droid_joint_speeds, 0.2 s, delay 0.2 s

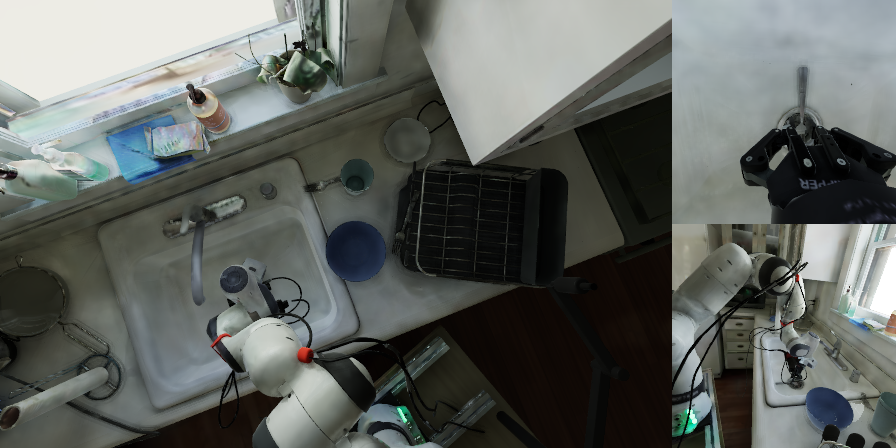R joints -6 43 10 -118 8 154 12, 536 71 -129, -12 18 -98, 29 95 14, 27. Camera 438 -192 1151, 9 -8 -99, -64 -77 0

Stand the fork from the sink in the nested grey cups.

[0.00, 0.00, 0.00, 0.00, 0.01, 0.00, -0.01, 0.70]
